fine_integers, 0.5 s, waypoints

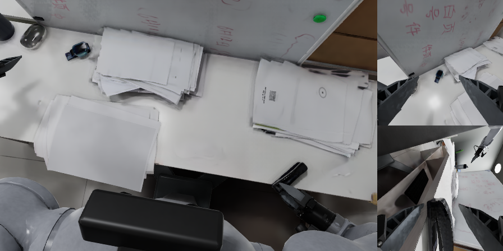R 132 -297 27, 50 82 -28, 21 19 96, 70. L 348 485 231, 68 -43 -59, -53 -85 1, 83. Camera 106 -20 899, 19 3 -98, 17 -98 0
13173,-29651,2661,7093,21960,16927,7033,34799,48527,23127,24965,-7115,12539,8258

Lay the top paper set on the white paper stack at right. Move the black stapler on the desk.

11251,-32785,4024,7244,21986,16867,8248,34799,48527,23128,24965,-7115,12539,8260
